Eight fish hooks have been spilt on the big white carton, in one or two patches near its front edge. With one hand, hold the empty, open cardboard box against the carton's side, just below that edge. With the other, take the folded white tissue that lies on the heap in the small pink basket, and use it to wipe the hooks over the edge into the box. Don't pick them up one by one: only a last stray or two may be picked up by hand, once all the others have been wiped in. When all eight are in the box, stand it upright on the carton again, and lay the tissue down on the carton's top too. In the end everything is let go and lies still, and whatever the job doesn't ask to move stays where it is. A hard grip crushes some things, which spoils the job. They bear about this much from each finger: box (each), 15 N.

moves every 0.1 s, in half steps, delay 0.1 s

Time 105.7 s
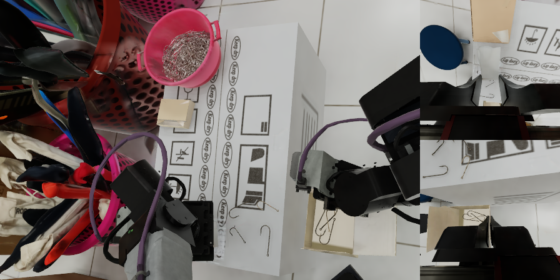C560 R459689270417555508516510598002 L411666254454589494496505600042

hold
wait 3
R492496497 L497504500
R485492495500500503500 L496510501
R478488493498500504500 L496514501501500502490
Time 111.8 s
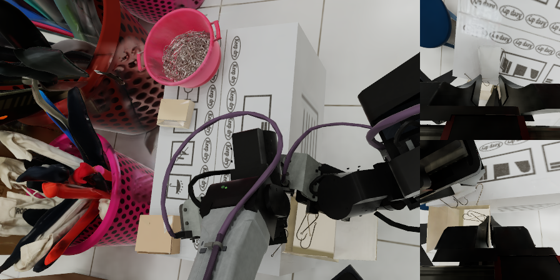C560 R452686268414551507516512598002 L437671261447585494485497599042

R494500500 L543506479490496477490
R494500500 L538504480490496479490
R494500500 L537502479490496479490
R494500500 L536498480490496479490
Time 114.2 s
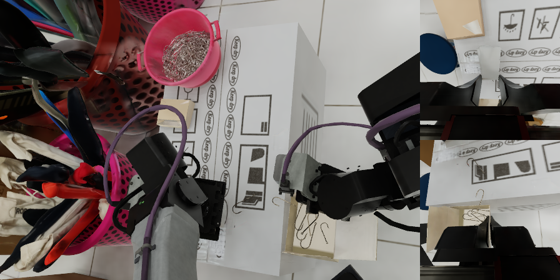C560 R452686268414551507516512598002 L415666264454589500513507599042

R494500500 L487486516505500503490
R494500500 L492492509
R494500500 L497498503
R494500500
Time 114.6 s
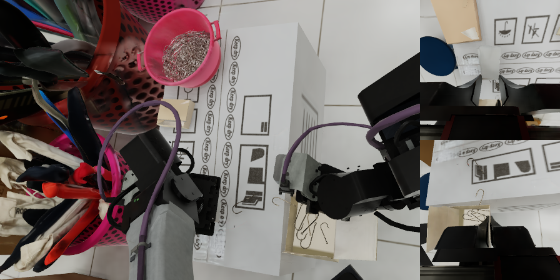C560 R452686268414551507516512598002 L413665266453588502513504599042

R494500500
R494500500
R494500500
R504500499 L498502501
R512500498 L498504501
R521500500 L497506503
R531500502 L498506504
R538500504 L498508504
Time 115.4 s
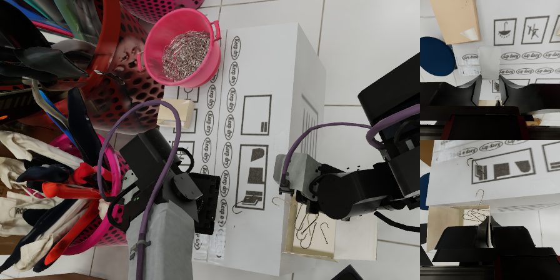C560 R452686269414551507516512598002 L413665266453588502513504599042

R541500507 L500508503
R529496507 L500510503
R522494505 L500510503
R519498513 L500512500
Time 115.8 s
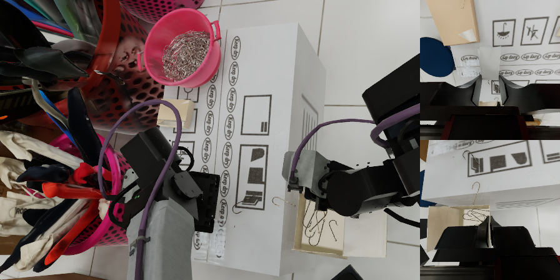C560 R456686270415552507516512598002 L412666267453588503513504599042

R521502522500500500500 L500514500
R526510533499498496500 L502514499
R530518535501496492500 L502516499
R533520527501492492500 L503516497
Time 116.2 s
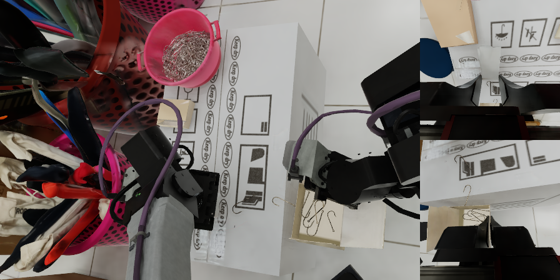C560 R456686275415552511520511597002 L412667268453588503513504599042

R533518517501490492500 L503518495
R524512500499488496500 L505516493
R513506491496490498500 L506518492
R505500485496490501500 L508518491
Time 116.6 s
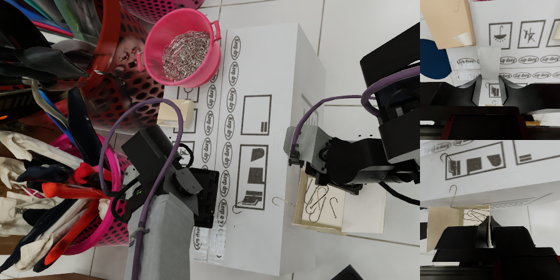C560 R457687280416553512520510597002 L411668269452588504513503599042

R501498483497492503500 L508520488
R497496484497492503500 L510520487
R491492484497492505500 L510520487
R489492483497492505500 L511522485495500497490
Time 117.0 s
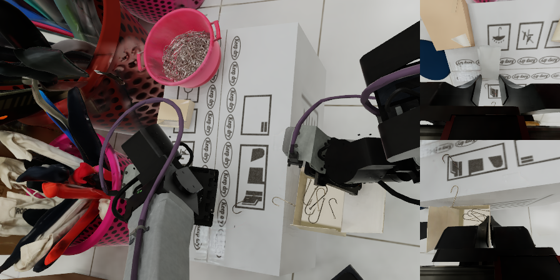C560 R456687279416553510519511598002 L410668270452588504513502599042

R495494485497494505500 L511522482495500497490
R497496487497494503500 L511522482495500497490
R498498486497494503500 L511522482495500497490
R500498487497494503500 L513522481495500497490
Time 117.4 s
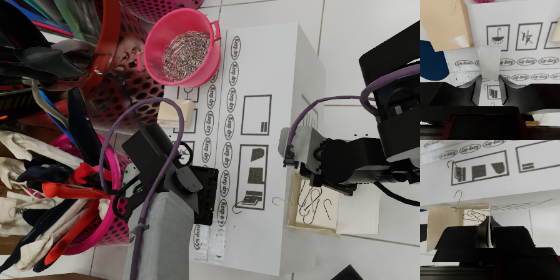C560 R454686279415551510518512598002 L410668271452587505513502599042

R504500486498494501500 L514522480493500495490
R505502488498494501500 L514520480493500495490
R505502488498494501500 L514520480493500495490
R505502488498494501500 L513518481495500497490
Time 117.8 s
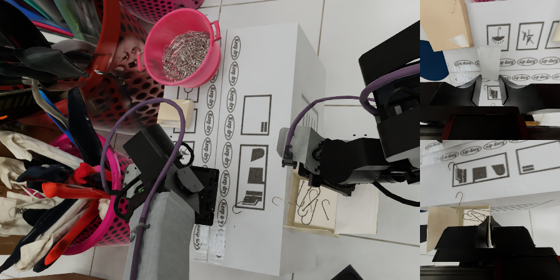C560 R454686279414551510518512598002 L410669270452588504513502599042

R505502488497494503500 L508510488
R505502488496494501500 L503504495
R505502488
R507502489
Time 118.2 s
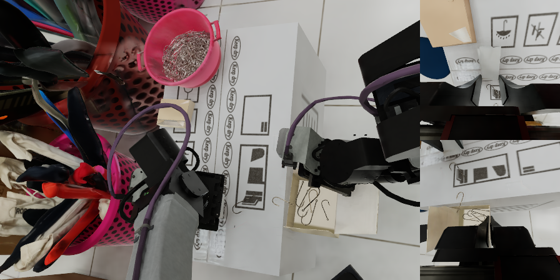C560 R453685279414550509517512598002 L412671268453588502513505599042

R506504492
R506504498
R506506500
R506506500
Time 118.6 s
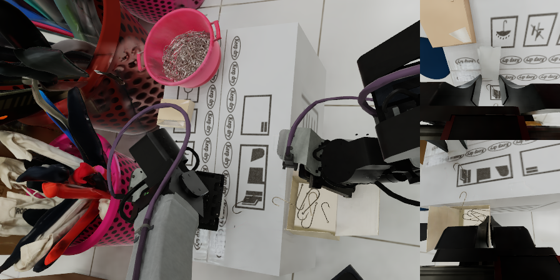C560 R453685278413549507515513598002 L412671268453588502513504599042

R507506502
R507506502
R505506503
R505506503
R504504505
R504504505
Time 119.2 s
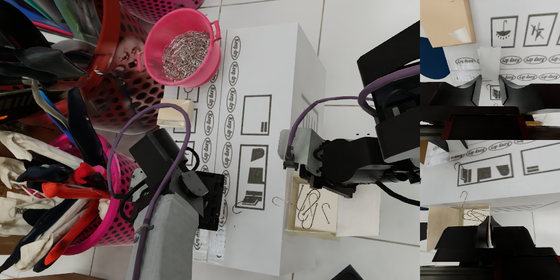C560 R454685277413549506515514598002 L412671268453588502513504599042

R504504502
R504504502
R500504503 L503506500
R494504505 L507512499
R491502502 L517510499
R488500502 L526506499
R486498502 L536506496
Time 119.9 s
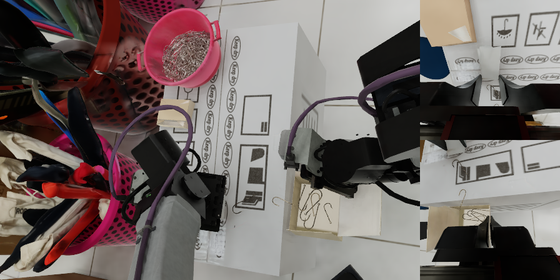C560 R454686277414551506515513598002 L412672268453588503513504599042

R486496502 L546508495
R483494501 L549508490
R483494501 L548508488498498494490
R483494501 L549508484496496493490
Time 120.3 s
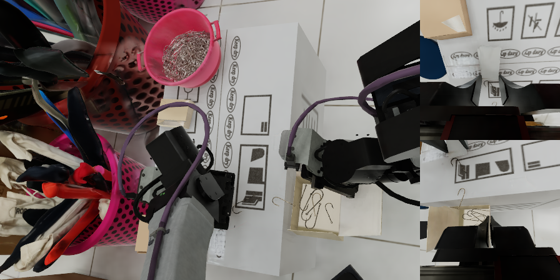C560 R454686277414551506515513598002 L416672269450587505514502599042

R486494502 L550508481494496492490
R494498502 L553508479492494491490
R494498502 L554508474492494491490
R494498502 L555508472492494491490
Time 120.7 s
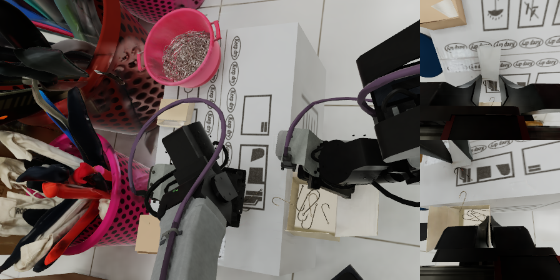C560 R453686277414551506515513598002 L421672270451587507515501599042

R494498502 L555508472491492492490
R494498502 L552510471491492492490
R496498501 L552510471489492491490
R496496501 L551510470489492491490
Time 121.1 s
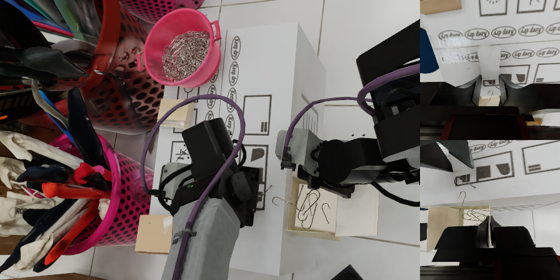C560 R453686277414551506515513598002 L427672271451587508515500599042

R496496501 L552510469489490491490
R496496501 L555510469488490489490
R496496501 L556512468488490489490
R496496501 L556510468488490489490
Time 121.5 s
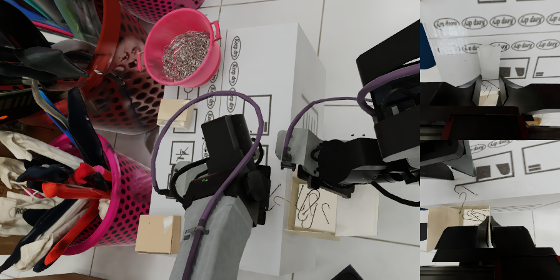C560 R453686277414551506515513598002 L432672271450586507513499599042

R496496501 L558512469488490486490
R496496501 L558512469487490485490
R494496500 L561512469487490482490
R496496501 L553510470486492483490
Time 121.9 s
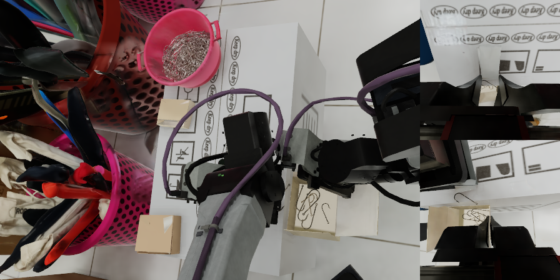C560 R453686277414551506515513598002 L437672271449586507511498599042

R496496501 L545508469486492483490
R494496500 L535506470486494483490
R494496500 L528504471484494485490
R496496501 L526504472485496486490
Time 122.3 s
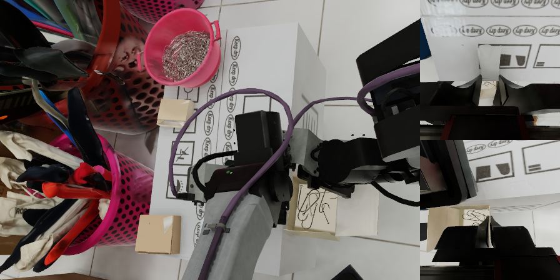C560 R453686277414551506515513598002 L440672271450587507509497600042

R496496498 L526502472484498487490
R496496498 L523498475485498489490
R494496500 L523496475485500489490
R494496500 L509488477487502490490
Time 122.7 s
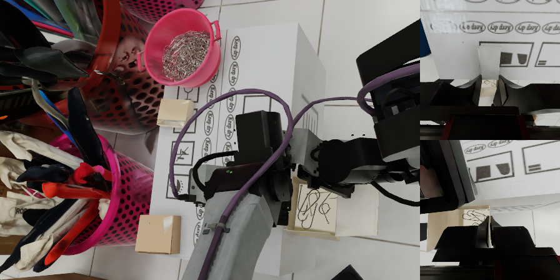C560 R453686277414551506515513598002 L441672270453588506508498600042

R496496498 L493476480486502493490
R496496498 L474464488490504498490
R494496500 L461454494494506500490
R494496500 L453448488496510498490
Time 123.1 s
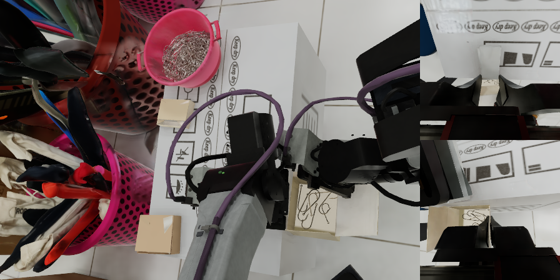C560 R453686277414551506515513598002 L440671268455589502508501600042

R496496498 L449448478493512495490
R496496498 L458456463492514488490
R494496500 L469466455492516481490
R494496500 L485476458492516481490
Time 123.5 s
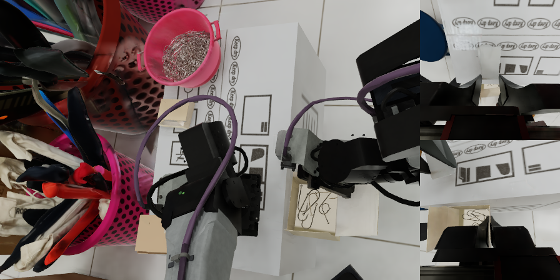C560 R453686277414551506515513598002 L430665265457590503508500600042

R494496500 L497484466492516481490
R494496500 L507488478493516485490
R496496498 L510490487494512490490
R496496498 L509490492496508493490
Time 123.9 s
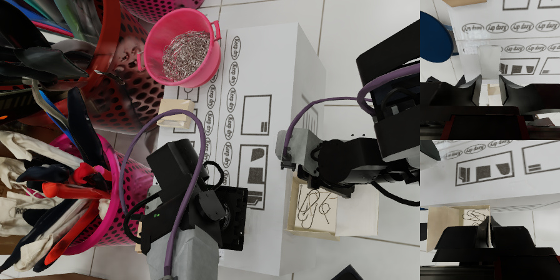C560 R453686277414551506515513598002 L428664260463593503512502599042

R494496500 L509488495496504495490
R494496500 L506488495
R496496498 L506488495
R494496500 L504488499
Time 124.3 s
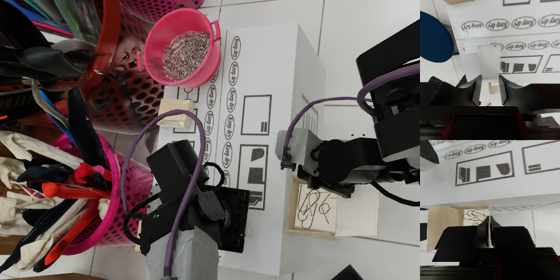C560 R453686277414551506515513598002 L429664259465594502515503599042

R496496498 L501490502
R496496498 L500492503
R494496500 L500496503
R494496500
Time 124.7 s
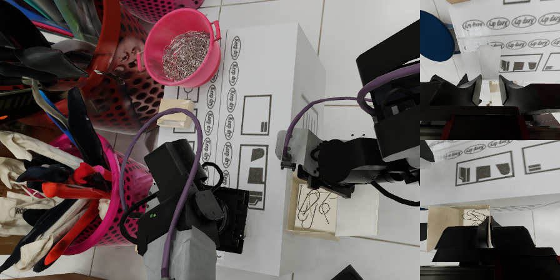C560 R453686277414551506515513598002 L429663259466594502515504599042

R496496498
R496496498
R494496500
R506494500 L500502500
R516492500 L499504498500500497490
R538488499 L500506497500500494490
R561484501 L500508497500500494490
R570462508504500502500 L500512494499500490490
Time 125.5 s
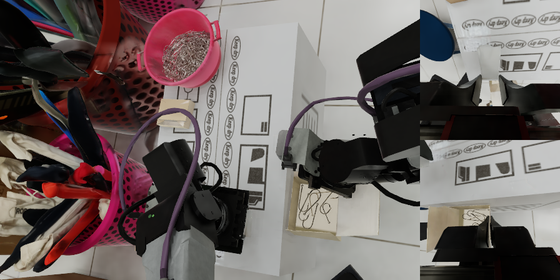C560 R455686278415552506515513598002 L429663259467594502515503599042

R557434514507500505500 L501516492500500487490
R535414523511500504500 L501520489497500484490
R537424528515500495500 L505524488496500483490
R547474528516500481500 L506524492495502485490
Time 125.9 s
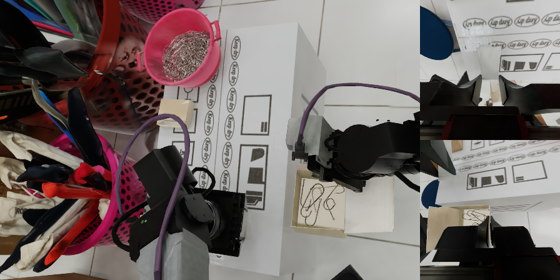C560 R458672279410544506514514598002 L429663258472596502514502599042

R549488529516498476500 L508524491497502484490
R543482529518498474500 L507526489496500483490
R535478523514496480500 L505524490497500484490
R527460519514494485500 L507526489497500484490
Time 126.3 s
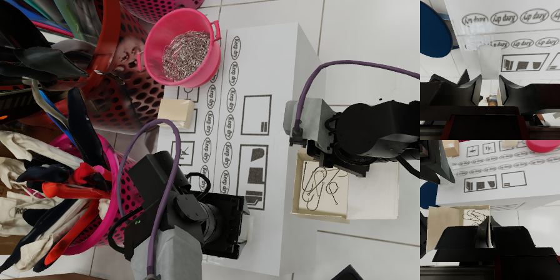C560 R461664284412547511516507598002 L429665257478598501514502599042

R529462522514494483500 L508526491497502484490
R530476514513494484500 L506524492497500487490
R499478514508492488500 L506526492497500487490
R473492518508492488500 L505524490498500486490
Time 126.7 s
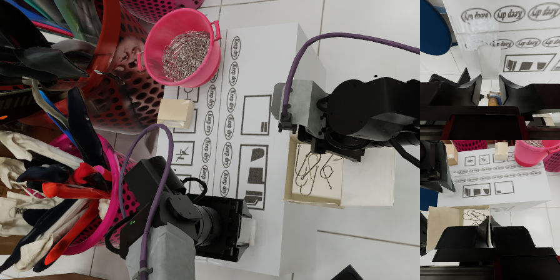C560 R461655289414548515517501599002 L429666256484599500514502599042

R472500516507492489500 L503524492498500488490
R455504509503490495500 L505524493498502488490
R444508506500490497500 L506522495499502490490
R437508506500492500500 L506522495499500490490
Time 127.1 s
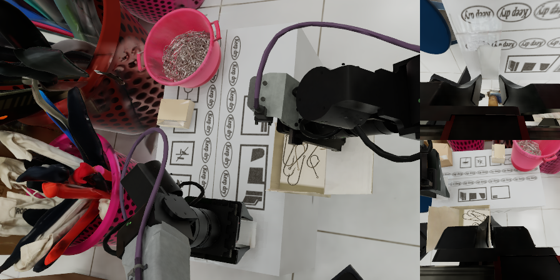C560 R455655293417553516517497598002 L429668255488599499514503599042

R424498507500492506500 L506522495499500490490
R417488508501492510500 L506522495498500491490
R417484508501492510500 L505522493498500491490
R417488508501492510500 L505522493499500493490
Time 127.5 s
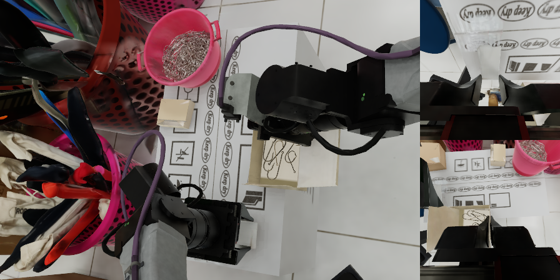C560 R444657297418555516517497599002 L429669254491600499514502599042

R423492508499492508500 L505522493499500493490
R431496506499492508500 L506524495498500494490
R447508503501492507500 L508526494498500494490
R462516496500492506500 L508526494498500494490
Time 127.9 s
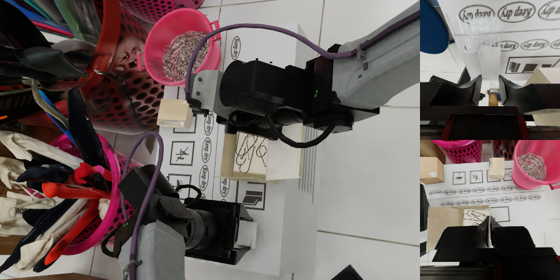C560 R432658300417554516517497599002 L429669254492600499514502599042

R469522492500492506500 L509526492
R477514491500494506500 L511526491498500494490
R484508490501494507500 L511526488496498493490
R487504490499494508500 L512528487495498494490
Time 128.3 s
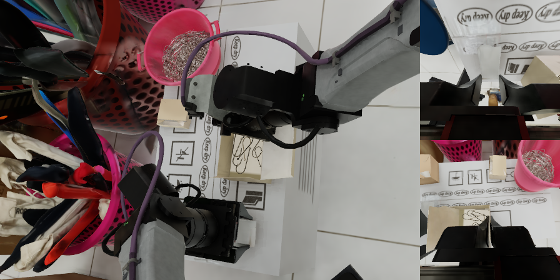C560 R429663301418555515516497599002 L428669255491600500514501599042

R489506491499494508500 L512528487495498494490
R492512491501494507500 L512528487495500494490
R495514488500494506500 L512528487495500494490
R500518487501494504500 L512530487495500494490
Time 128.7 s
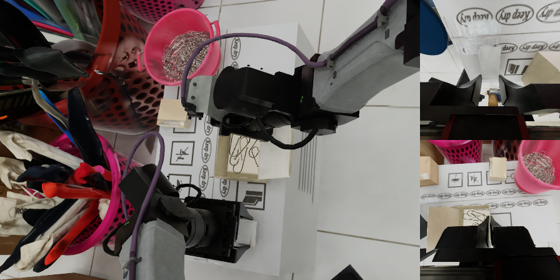C560 R427664301417553515516497599002 L428670255492600500514501599042

R502516487500494503500 L512528487495500494490
R505514488500494503500 L512528487496500495490
R510512487 L512524487496500495490
R510512487 L512524487496500495490
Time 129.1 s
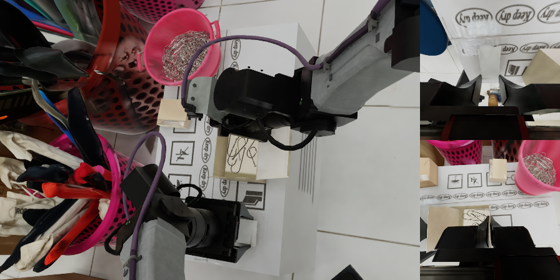C560 R426665302416552515516497599002 L428671255492600500514501599042

R511514485499494498500 L512522487496500495490
R514516485499494498500 L512522487496500495490
R512516487 L511518488496500495490
R509512489 L506512495
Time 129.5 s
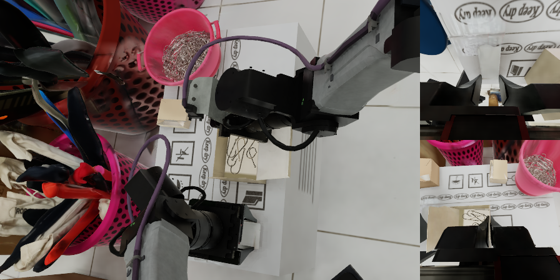C560 R426665301415551514515497599002 L430673254493600499514502599042

R506508492 L502504499
R506508492 L500502500
R508508494
R506508495
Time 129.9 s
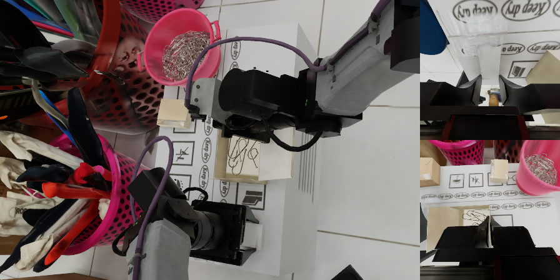C560 R426665301415550514514497599002 L430674254493600499514502599042

R507508496
R506508498
R506508498
R506508498
R506508498
R507508499
R507508499
R507508499
R506508498
R507508499
R506506500
R506506500
R504506499
R504506499
R504506499
R504504499
R504504499
R504504499
hold
R502502499500500497531 L502500499499500498521
R502502499500500497531 L502500499499500498521
R496494501501502502521 L500500500499500498520
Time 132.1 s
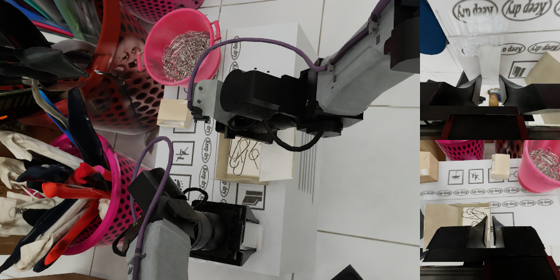C560 R428667300417554513513498599021 L430674253494600498514502599051

R485482505502502509500
R480476507502502512500
R481476506502502512500
R481476506502502512500
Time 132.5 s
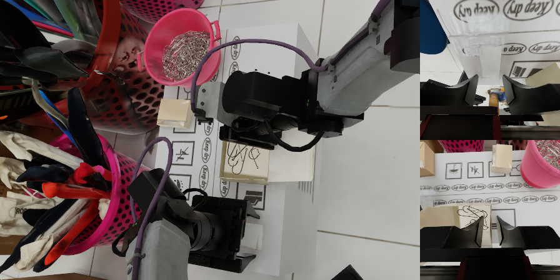C560 R429669300418556512513498599032 L430674253494600498514503599061

R481466506502502512500 L501488502
R480456507502502512500 L501476502
R478430505502502512500 L500450500
R477404507502502512500 L496422501
R482378510502502512500 L487394500505500503500
R492366512502502512500 L485378492505500506500
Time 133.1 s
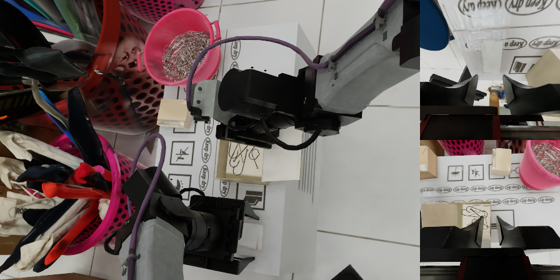C560 R429665300418556512513498599032 L430669253496600497514504599061

R521374519502502506500 L490386479
R546390524 L495398473
R549416524 L501428473
R538436523 L503450479
